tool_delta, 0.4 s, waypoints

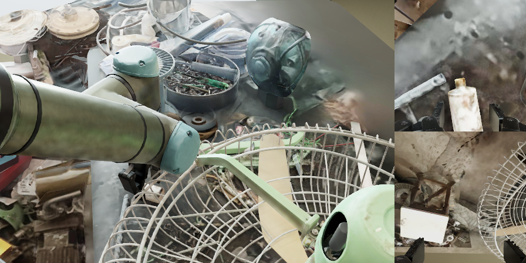R 400 337 -113, 34 89 32, -69 0 72, 88. L -108 713 661, 0 100 0, 52 0 86, 53. Camera 745, 0 65 76, 100 0 0

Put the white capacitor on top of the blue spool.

R500500500 L501499512500500500460
